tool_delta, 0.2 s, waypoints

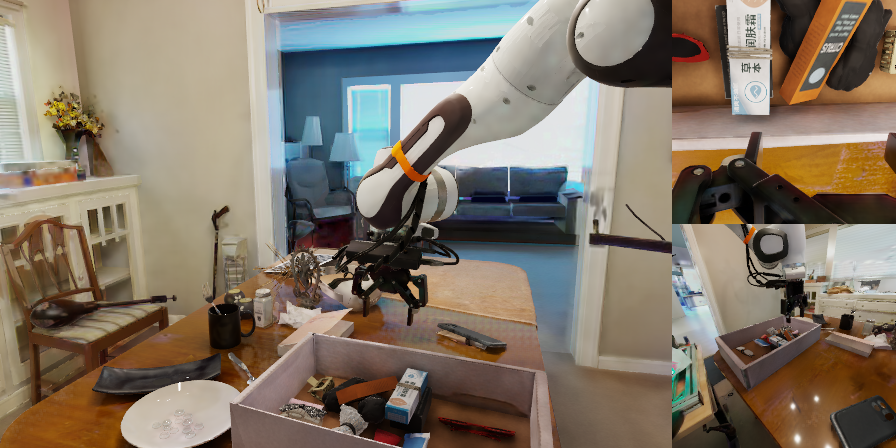R 102 367 861, -4 100 1, -92 -4 40, 87. Camera 539, 0 19 98, 100 1 0

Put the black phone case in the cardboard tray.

R459490504497498485500
